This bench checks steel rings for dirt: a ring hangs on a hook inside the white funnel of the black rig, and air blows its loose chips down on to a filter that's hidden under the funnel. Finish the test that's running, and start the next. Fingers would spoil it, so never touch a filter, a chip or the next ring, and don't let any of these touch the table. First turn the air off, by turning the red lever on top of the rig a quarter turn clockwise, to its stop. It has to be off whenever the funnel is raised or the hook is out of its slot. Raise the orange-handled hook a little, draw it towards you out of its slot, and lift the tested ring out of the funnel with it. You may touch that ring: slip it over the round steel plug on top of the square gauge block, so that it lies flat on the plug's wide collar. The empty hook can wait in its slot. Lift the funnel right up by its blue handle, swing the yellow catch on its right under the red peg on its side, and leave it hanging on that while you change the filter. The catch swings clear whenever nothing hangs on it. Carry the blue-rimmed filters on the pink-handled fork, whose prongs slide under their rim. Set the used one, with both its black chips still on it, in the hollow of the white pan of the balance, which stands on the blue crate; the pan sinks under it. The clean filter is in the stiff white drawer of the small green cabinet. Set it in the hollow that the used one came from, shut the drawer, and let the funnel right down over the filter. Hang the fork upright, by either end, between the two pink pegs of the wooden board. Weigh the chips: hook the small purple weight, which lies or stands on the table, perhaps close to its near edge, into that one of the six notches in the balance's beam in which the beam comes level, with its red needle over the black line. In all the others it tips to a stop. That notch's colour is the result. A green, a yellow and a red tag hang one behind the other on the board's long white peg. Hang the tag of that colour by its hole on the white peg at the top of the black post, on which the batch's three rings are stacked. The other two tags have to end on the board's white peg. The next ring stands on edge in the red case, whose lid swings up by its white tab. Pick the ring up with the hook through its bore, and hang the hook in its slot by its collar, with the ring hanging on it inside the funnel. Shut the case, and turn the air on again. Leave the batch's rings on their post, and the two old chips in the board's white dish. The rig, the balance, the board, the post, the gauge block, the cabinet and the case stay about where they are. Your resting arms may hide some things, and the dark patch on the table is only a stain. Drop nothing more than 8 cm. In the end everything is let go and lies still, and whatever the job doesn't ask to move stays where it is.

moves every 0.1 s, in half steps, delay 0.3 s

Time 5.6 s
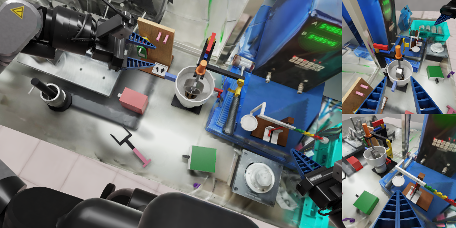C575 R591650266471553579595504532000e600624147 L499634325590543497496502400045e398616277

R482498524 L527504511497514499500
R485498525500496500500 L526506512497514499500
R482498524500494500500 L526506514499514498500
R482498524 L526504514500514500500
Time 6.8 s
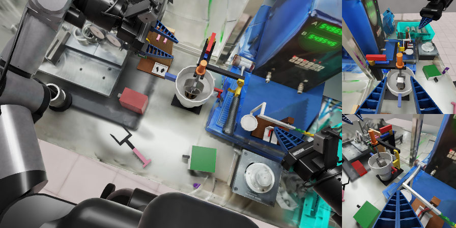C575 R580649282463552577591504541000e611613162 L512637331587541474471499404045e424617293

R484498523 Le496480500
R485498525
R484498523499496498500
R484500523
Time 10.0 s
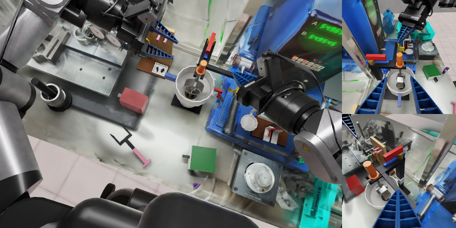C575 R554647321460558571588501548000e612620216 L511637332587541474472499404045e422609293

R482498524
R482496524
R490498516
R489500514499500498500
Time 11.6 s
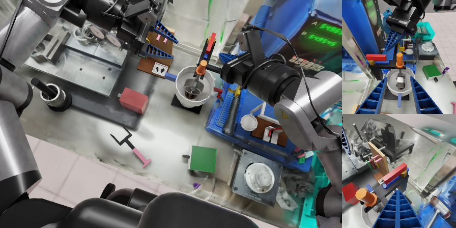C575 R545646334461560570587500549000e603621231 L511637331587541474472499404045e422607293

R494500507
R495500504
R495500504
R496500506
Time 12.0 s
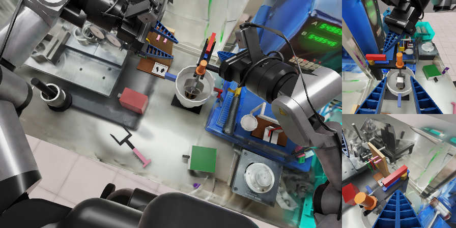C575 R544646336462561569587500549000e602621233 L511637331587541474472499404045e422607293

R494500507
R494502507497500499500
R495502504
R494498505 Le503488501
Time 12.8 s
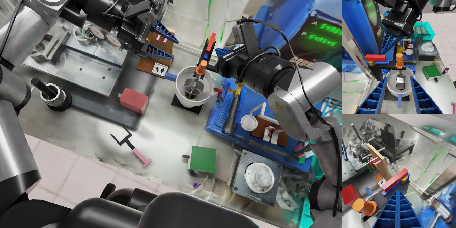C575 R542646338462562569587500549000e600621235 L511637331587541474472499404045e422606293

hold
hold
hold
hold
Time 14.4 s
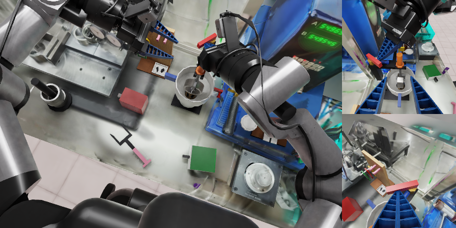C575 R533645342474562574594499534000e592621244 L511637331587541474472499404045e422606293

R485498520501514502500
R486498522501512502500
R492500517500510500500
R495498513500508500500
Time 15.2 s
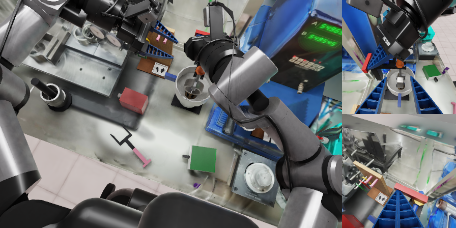C575 R530645349486562577598499518000e582620250 L511637331587541474472499404045e422606293

R506462484e514472496
R511422466
R503436479
R500476496
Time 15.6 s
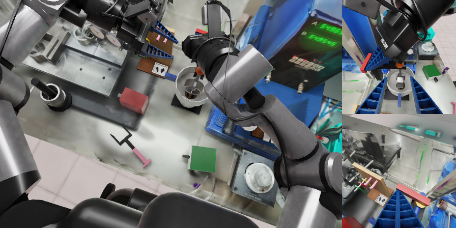C575 R530644348488563577599499516000e582618251 L511637331587541474472499404045e422606293

hold
hold
hold
hold
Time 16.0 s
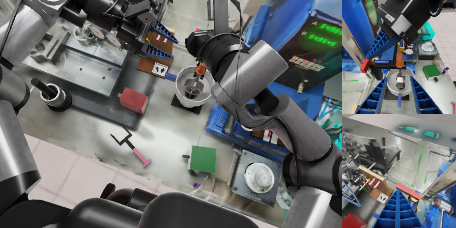C575 R530636345488562577599499516000e584615250 L511637331587541474472499404045e422606293

hold
R504500489504496500500 L510504498500502500500
R507502477508494503500 L521508493501502502500
R510504473508494503500 L526512490502504504500
R510504473508492503500 L527514487
R511502475508492503500 L528514489502504504500
R511502477507494501500 L525514488
R511502475507494501500 L526510490499502503500
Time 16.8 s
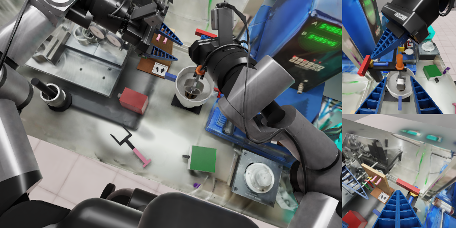C575 R531636341483558580598500521000e589617246 L515638331587542473470500404045e424606294

R510502473508494503500 L525512488500502504500
R511502473508494503500 L527512487502504504500
R510502473508492503500 L527514487
R511502475508492503500 L526514490500504504500
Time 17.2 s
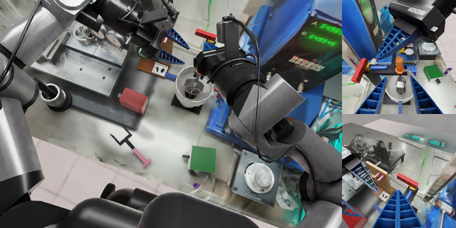C575 R533636336478553582597500525000e595620240 L520641329585544472469500405045e427606294

R511504475507494501500 L524514489500504504500
R511504475507494501500 L525510488502504504500
R510506473508494503500 L526514490
R512508474508496503500e517530461 L529512486502504504500
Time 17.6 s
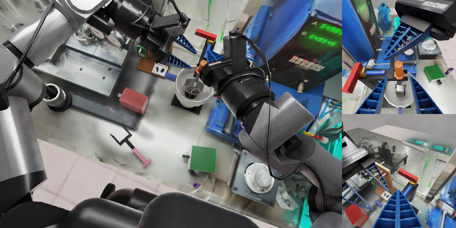C575 R534636330473548583595501531000e601623233 L525643327584546471467500406045e430607295

R510508473508494503500e514530460 L527514487
R508506474508494503500 L528512489502502504500
R511508475507496501500 L524514489
R509510476507496501500 L514506491499504503460
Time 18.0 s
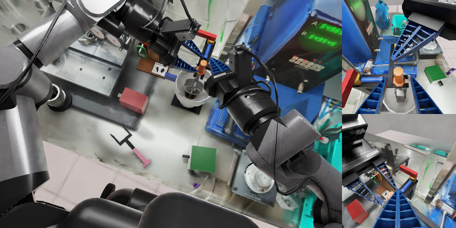C575 R536637325468542585594500535000e605627226 L530645325582549470466500406045e434607296

R509510476506496504500 L505504496498502501460
R509512476506498504500 L502502499500500500471
R511514475507498501500 L501502497500500500483
R508516474507498501540 L501502497500500500483
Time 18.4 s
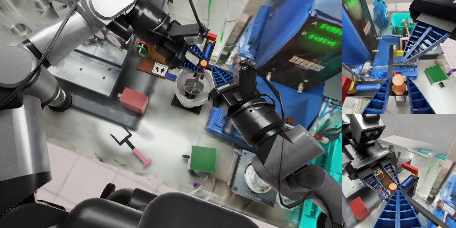C575 R537638320464537586592500538000e609630217 L534647324581550469464499407024e437607297

R509518476507498501540 L499502498500500500483
R505518478506498504540
R508520479506500504540e496530458
R507520477506500504540e493534457 L499496498
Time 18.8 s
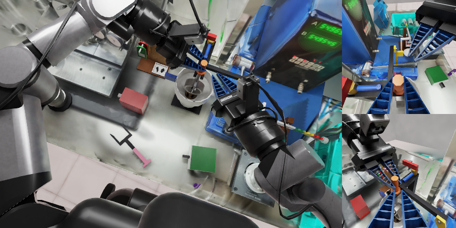C575 R539641314462531587591499540031e610634208 L534647324581550469465500406018e437607297

R503520479506500504529 L499492498
R504520480506502504513 L500488500
R503522479506502504500 L500484500
R501522479506502504500 L499484494
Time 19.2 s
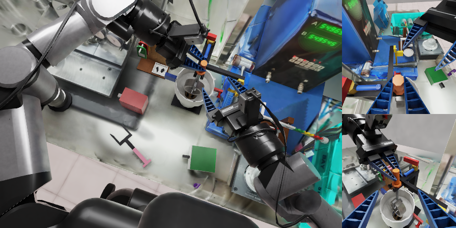C575 R540645310461526588591499541086e610640199 L534647324581550469465499406018e437607297

R502524481505502502500 L495488485
R502522481506502504500 L494492478
R502522481506502504500 L493496479
R504524480504502505500 L493494481
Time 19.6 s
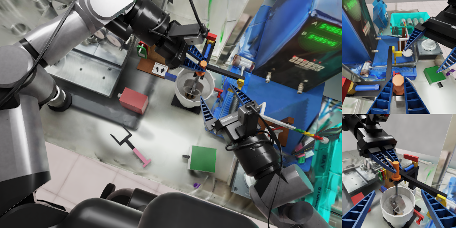C575 R541649306462521590592499539089e607645191 L533646322580551469464499407018e434606296

R504524480504502505500e465540453 L493492481
R504520485e464538461 L497482488
R505514491502504504500 L500470496
R506510493 L502460499
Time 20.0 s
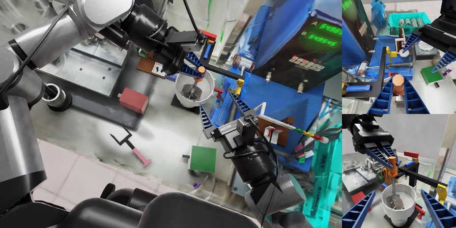C575 R541653302462515591592498539089e603650183 L532646317580551469464499407018e430605295

R503512492504502503500 L504458498
R503508496e481516482 L504468498
R505510496 L502468499
R505508496503502501500 L503464501
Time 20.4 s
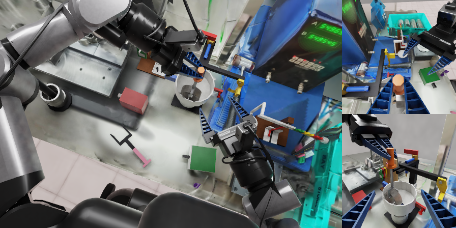C575 R541655300463513592593499538089e598655178 L531641317580551469465499406018e428602295

R503512492 L504458500
R503514492503502501500 L504458503
R502510495e479514483 L503468501
R504512494503502501500e478514482 L504466500501494497490
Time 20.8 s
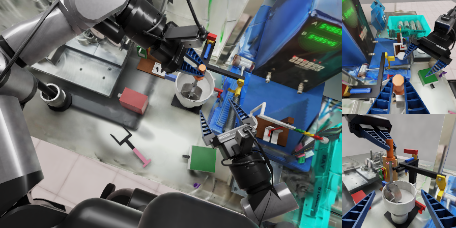C575 R542656299463512592593499537089e596657175 L531637316580551469464499407018e428601294

R506510493504502503500 L505462497501490497490
R505516491504502503500 L506460495503492496490
R503512492 L505472496502494499490
R504518489501502502500 L511482490502482499490
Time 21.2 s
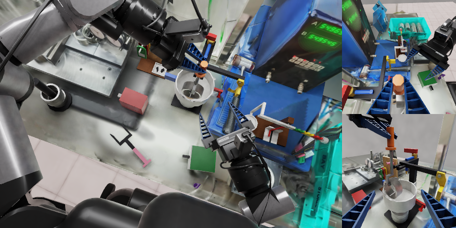C575 R542658297464509593593499536089e593658171 L531632316581551471467498406018e427598294

R504518485505502502500 L516490486502472499490
R504518489e479506479 L510492484502484499490e469492486
R502518490501502502500 L509492487504484498490e476490487
R504514489504504503500 L513490490503476496490
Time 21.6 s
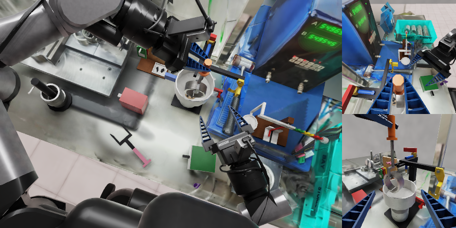C575 R543661295464505593593499536089e590659167 L533628314584551483481498402018e422594291

R504516489 L510492484502480499490
R504516489504502503500 L509492487502482499490
R504514489 L510490489504480498490
R502518490503502501500 L510490489504482498490
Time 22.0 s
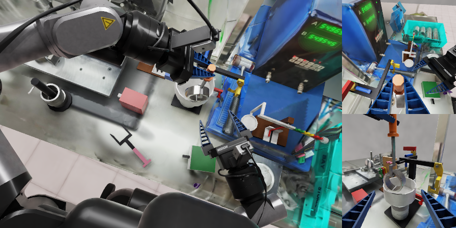C575 R543663293466503594594500534089e587659163 L535629311586551493493498400018e417591288

R501512493 L510490489504486498490
R503510496 L509490491504488498490
R502504499 L508490494504488498490
L508488494504488498490
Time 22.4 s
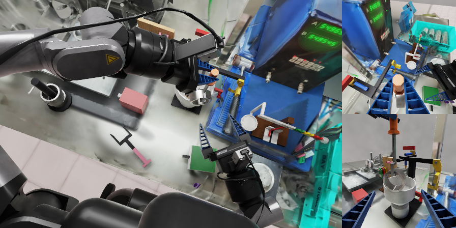C575 R543666290466500594594500534089e586659161 L537629309586551507509498400018e416584284

L508488494504490498490
L508488494504492498490e502488495
L507492492504494498490e500498500
L507492492503496496490
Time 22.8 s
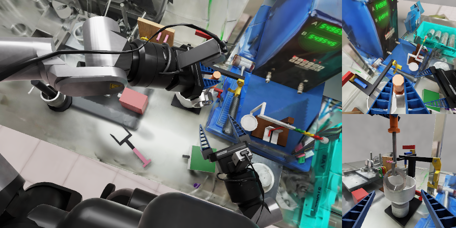C575 R543666290467500594594500533089e586659161 L538628308585551515519498402018e417578282

L506490495501496497490
L506490495502494499490
L507492492504494498490e499512507
L507492492504496498490e497522512
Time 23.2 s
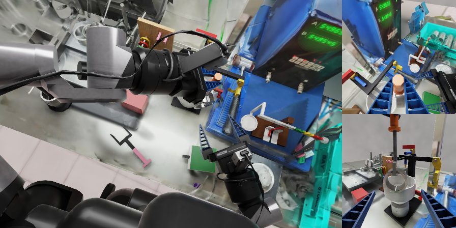C575 R543666290467500594594500533089e586659161 L539628307584551520524498403018e417577281

L507492492501494497490
L508492494502492499490
L509492491502494499490
L509492491502496499490e504522514
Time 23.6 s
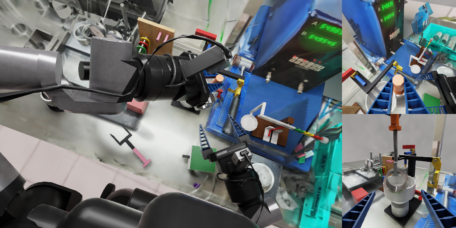C575 R543666290467500594594500533089e586659161 L539628306583551524529499404018e418578282

L507492492502496499490e503526516
L506492493
L505492496
L504494498
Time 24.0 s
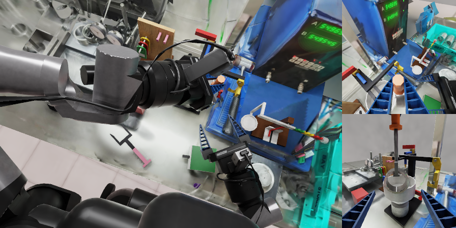C575 R543666290467500594594500533089e586659161 L540628305581551529534500406018e419580284

L504492498
L504492498
L502494499
L502496499
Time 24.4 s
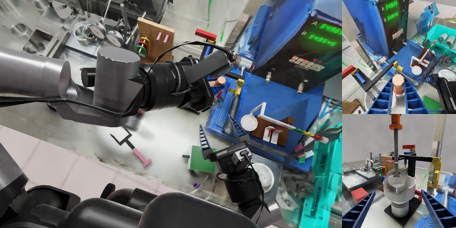C575 R543666290467500594594500533089e586659161 L540628305581551529535499406018e419581285

L502496499
hold
hold
hold
hold
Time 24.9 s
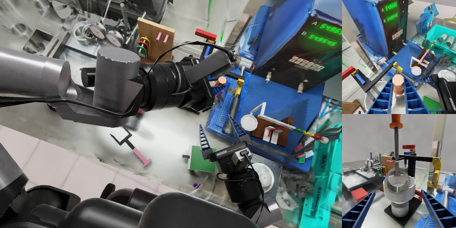C575 R543666290467500594594500533089e586659161 L540628304581551529534500406018e419581285

R496500511
R493500519
R491498524
R489500525
R489500525 Le497518508
R489498525 Le498522510
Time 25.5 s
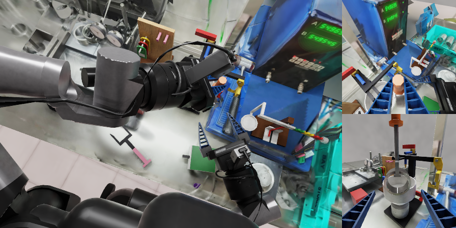C575 R542667293467500594594500533089e585661163 L541628304581550529534500406018e419582285

R491498524 L498506501
R491498524
R489498525
R489498525
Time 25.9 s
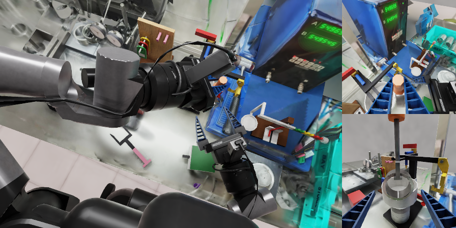C575 R541667297467500594594500533089e583664168 L541627304581550529534500406018e419583286

R489498525
R491498524 Le500520509
R494498516500498500460 Le499518507
R498498505500498500460
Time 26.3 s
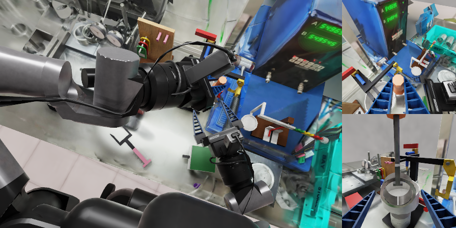C575 R539667302467500594594500533089e582667172 L541627304581550529534500406018e419584286

R500500500498500501475
R500500500498500501483
R500500500501500502483
R500500500500500500483
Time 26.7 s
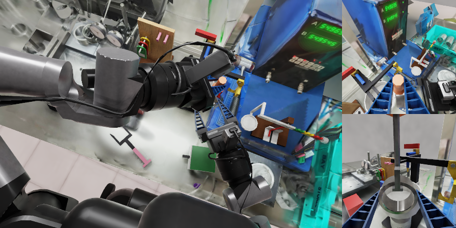C575 R538667305466500594594500534068e582668175 L541628304581550529534499406018e418585287

hold
hold
hold
hold
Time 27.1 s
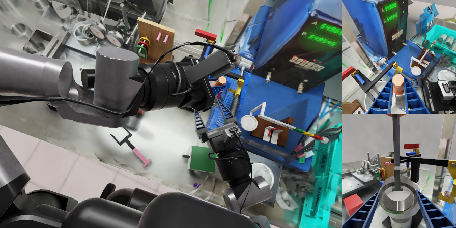C575 R538667305466500594594500534068e582668175 L540628304581551529534499406018e418586287

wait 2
L500504500
L500510500
L502514499
L501518497
L503514488e503526512
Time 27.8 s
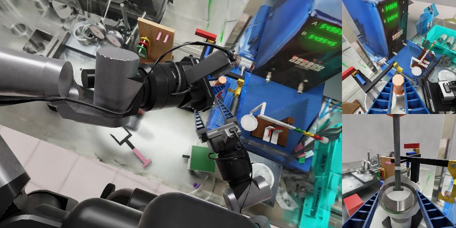C575 R538667305466501594594500534068e582668175 L541628305581550530534500406018e418586287

L503510479e506528513
L507508472
L508508470
L510508464
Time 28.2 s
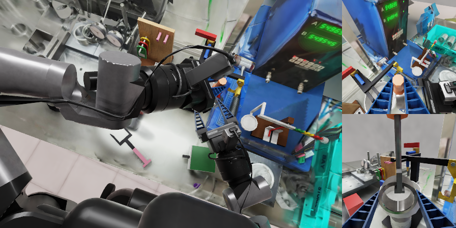C575 R538667305466501594594500534068e582668175 L541629304581550531535501406018e419589288

L511506462e516526515
L512506459e519534518
L513506457
L510494464
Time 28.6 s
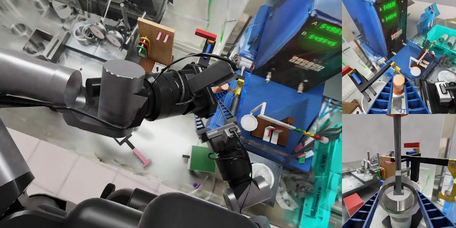C575 R538667305466501594594500534068e582668175 L542629301580550532536502407019e422591290

L508482474e511512506
L506474480e511516508
R503508501 L507480481
R505514502 L508476483
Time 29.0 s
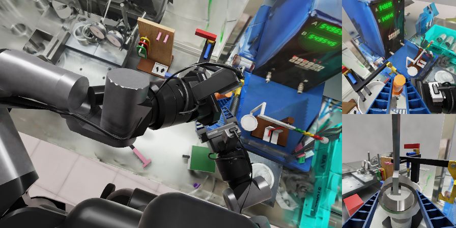C575 R537666305466499594594500534068e582668175 L543628297580551532536502407020e424594292

R505518502 L508470483
R505520502 L508460485e511504504
R504524500493502499490 L509460487500504496490e511510506
R504530500493502499490 L505474496501512493490
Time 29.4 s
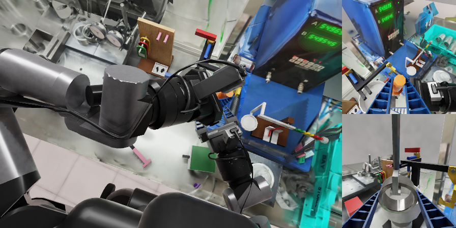C575 R537663305466497594594500534068e582668175 L543625296580552531536500407020e425596292

R504534500490502498490 L500486504501520493490
R504536500490500498490 L496492515499520494490
R504532498493500499490 L493496519499520494490
R504528498493500499490 L491498519499520494490
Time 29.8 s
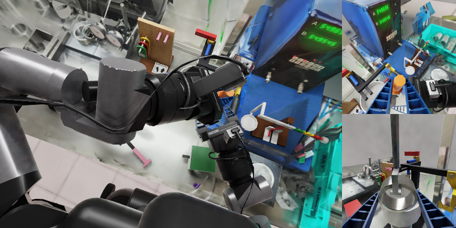C575 R537662305466496594594500534068e582668176 L542623296581553525529501404020e423598292

R502524499493502499490 L491500519498518496490
R505530491482494491490 L490502522498516496490
R505534482472486482490 L490502522498518496490
R509534481469484477490 L490500522497518495490
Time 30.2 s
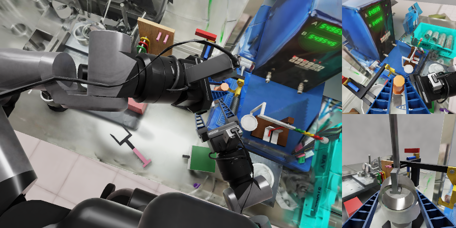C575 R538664305466498594594500534068e583667176 L540625300585552513515501401019e418601291

R510534480471484476490 L491498524500516496490
R510536480469482477490 L490500527500516496490
R510538478469482477490e562436537 L489500527500518496490
R513538476469484477490e547440535 L489498529498516496490
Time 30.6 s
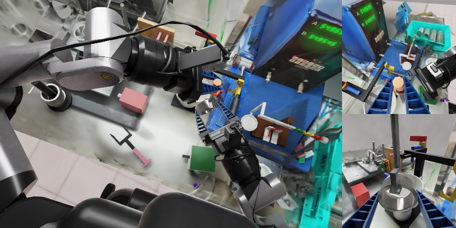C575 R538668301457520588589496545068e596657180 L537628304586552499499500400020e417607291

R515536475469486477490 L490494531500514496490
R519536475471488476490 L491494528500516496490
R519534474473488480490 L491498528498516496482
R500500500500500500490 L500500500500500500500
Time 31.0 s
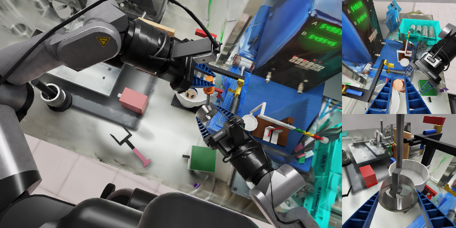C575 R539672298451540578583494555068e607646186 L535630307585552488486500401020e419611292

R500500500500500500490 L500500500500500500500
R495506489493496499490 L494510496501508502500
R503496501 L498510501
R501496502 L500506496
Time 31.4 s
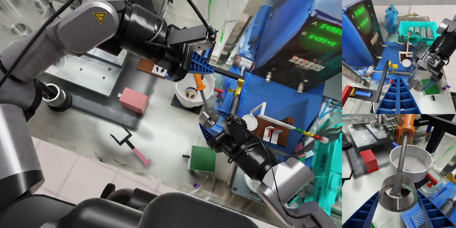C575 R540678293451554569580495560068e611638191 L533628311585549483479503402000e422613293

L500506496
L501504497
L499504498
hold
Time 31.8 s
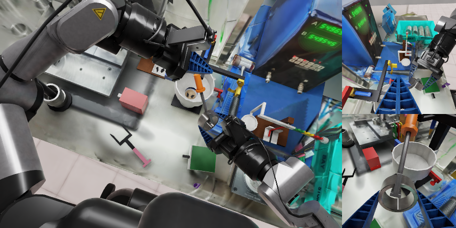C575 R541678293452555568579494561068e612637191 L533629312585550482478502402000e422614293

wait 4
L496510502487490500532
L490518502473482499532
L486526502469480499522
L488526503471478498500
